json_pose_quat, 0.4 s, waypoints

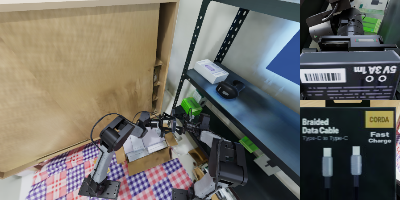R 387 -145 543, 39 90 -21, -39 -5 -92, 88. L 354 -131 557, 1 -100 6, -40 -6 -92, 89. Camera -45 -4 1214, 67 4 -74, 10 -99 3
{"right": {"position": [0.387, -0.145, 0.543], "rotation": [0.627, -0.724, 0.288, -0.020], "gripper": 0.088}, "left": {"position": [0.354, -0.131, 0.557], "rotation": [0.144, 0.142, -0.669, 0.715], "gripper": 0.089}}

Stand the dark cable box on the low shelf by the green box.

{"right": {"position": [0.389, -0.146, 0.542], "rotation": [0.626, -0.725, 0.286, -0.025], "gripper": 0.082}, "left": {"rotation": [0.141, 0.141, -0.670, 0.715], "gripper": 0.098}}
